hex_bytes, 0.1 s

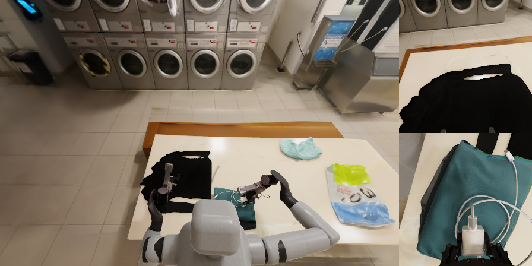R 308 1111 404, -41 90 -11, -24 1 97, 33. L -184 1072 559, 9 56 82, 99 2 -12, 71. Camera 1289, 0 74 67, 100 0 0

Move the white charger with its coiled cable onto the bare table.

6F785D7187897F8918B2B800800800800800800000
